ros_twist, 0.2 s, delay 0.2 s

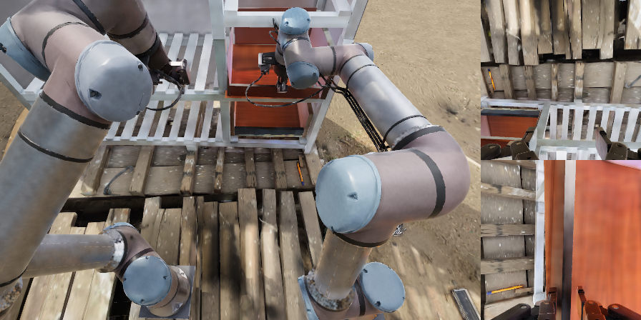R 653 -77 467, 34 0 -94, 94 1 34, 25. L 377 240 681, 34 0 -94, 0 100 0, 69. Camera -109 36 1076, 57 4 -82, 3 -100 -3

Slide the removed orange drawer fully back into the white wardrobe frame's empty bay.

right_twist: {linear: {x: 0.028, y: 0.001, z: -0.007}, angular: {x: 0.00, y: -0.07, z: 0.00}}
right_gripper: {position: 0.000}
left_twist: {linear: {x: 0.000, y: 0.000, z: 0.000}, angular: {x: 0.00, y: 0.00, z: 0.00}}
left_gripper: {position: 0.069}
